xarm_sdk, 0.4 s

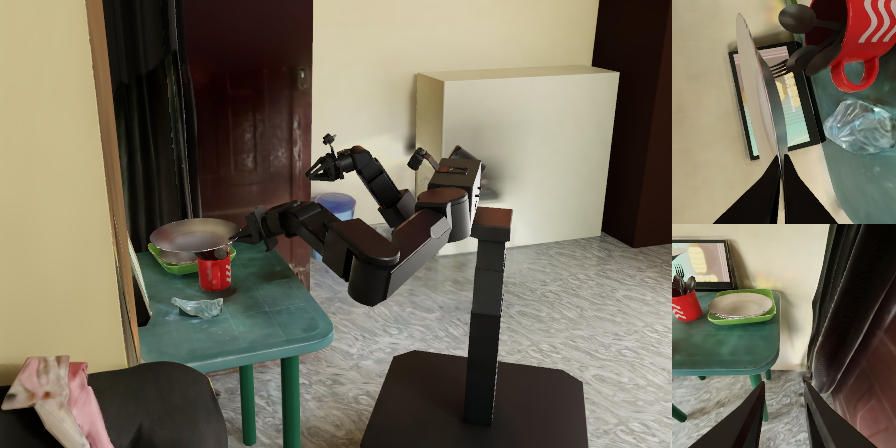R 577 -219 178, 80 53 -28, 56 -83 1, 31. L 594 354 182, 92 6 -38, -38 2 -93, 3. Base. Camera -68 1862 813, 25 -91 -34, -97 -26 0
right.set_servo_cartesian([576.6, -218.5, 178.3, 178.8, -73.5, 35.1])
right.set_gripper_position(260)
left.set_servo_cartesian([593.7, 354.2, 181.7, -112.2, 2.2, -87.2])
left.set_gripper_position(22)
base.move(0.0, 0.0, 0.0)

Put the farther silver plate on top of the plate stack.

right.set_servo_cartesian([576.6, -218.5, 178.2, 178.8, -73.5, 35.1])
right.set_gripper_position(257)
left.set_servo_cartesian([615.0, 313.1, 187.7, -111.8, 2.1, -87.5])
left.set_gripper_position(0)
